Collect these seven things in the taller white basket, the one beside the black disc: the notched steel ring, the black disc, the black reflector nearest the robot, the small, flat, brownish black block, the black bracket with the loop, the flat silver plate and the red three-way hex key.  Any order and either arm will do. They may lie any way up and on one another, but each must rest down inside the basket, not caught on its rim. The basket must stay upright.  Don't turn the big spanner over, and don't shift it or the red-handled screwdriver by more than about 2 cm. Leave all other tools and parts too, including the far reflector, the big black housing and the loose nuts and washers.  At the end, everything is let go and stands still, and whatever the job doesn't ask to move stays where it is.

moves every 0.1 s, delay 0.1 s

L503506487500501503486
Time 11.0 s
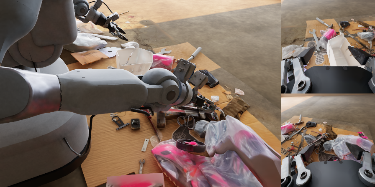C537 R558630409560559554566501425102e435562325 L482633555579561512517497402101e349569499

L506512473500502506486
L510513462499504507468
L510512462499504507475
L510511465500504507483
L511512464500503507475e508505506
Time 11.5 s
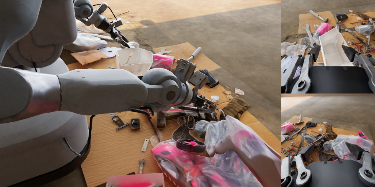C537 R558630409560559554566501425102e435562325 L484639542571570509514499401068e351570499

L511512463499503507479e510505507
L510512462499504507484
L510512464500504507482
L510512463499504507485
L509512463500504507489
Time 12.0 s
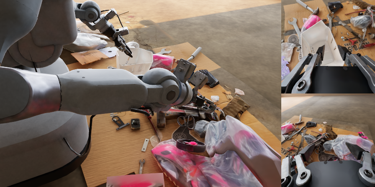C537 R558630409560559554566501425102e435562325 L489646523561579505510498401035e358572508

L507514465502506508500e532480574
L508514459500506508500e541487558
L508513465501505508500
L509513463500505508500
L509513464500505508500e550499526
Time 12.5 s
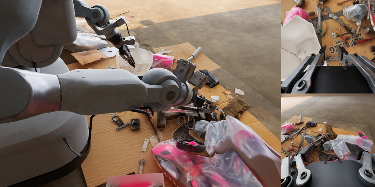C537 R558630409560559554566501425102e435562325 L492652508550586502504500400032e372566533

L509512467501505507500
L510516470501504507500
L509519473500503507500e545503507
L509517481500503506500e539501505
L507514487501503504500
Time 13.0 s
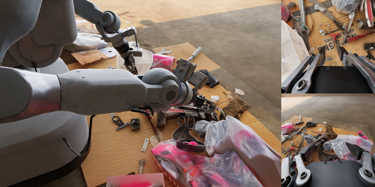C537 R558630409560559554566501425102e435562325 L497660492538592499498500400032e395567540

L504508492501502503500
L502509495e519496505
L504510498500501502500e521493508
L503511500501501503500
L503509500
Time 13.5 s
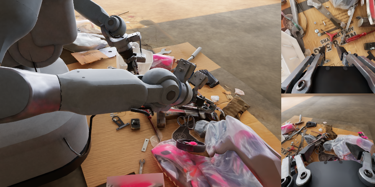C537 R558630409560559554566501425102e435562325 L499665489534594499496500400032e405567542

L502508498500501502500e517494505
L502508498e520490509
L504507501501501501500
L502507500
L500504498e511495504
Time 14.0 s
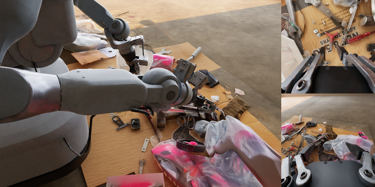C537 R558630409560559554566501425102e435562325 L500668488532595499495500400032e411565543

Le509494505
L501500502
hold
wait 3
L503511500500501501500
L506521499500502501500
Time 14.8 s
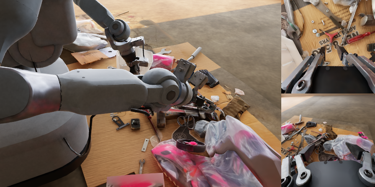C537 R558630409560559554566501425102e435562325 L500669488531595498495500400032e414564543

L508526500500502501500e522498497
L507527501500502501500e524496497
L508523504
L506521503
L504513501
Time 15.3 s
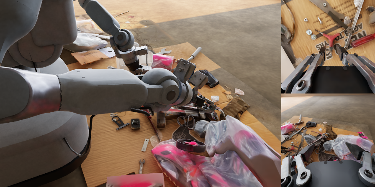C537 R558630409560559554566501425102e435562325 L504681488530595497492499400032e422564541

L502507501e513494501
L501502500500500500468e511493504
L501500501501501500468
L501500500500500499478
L500500500500500500490
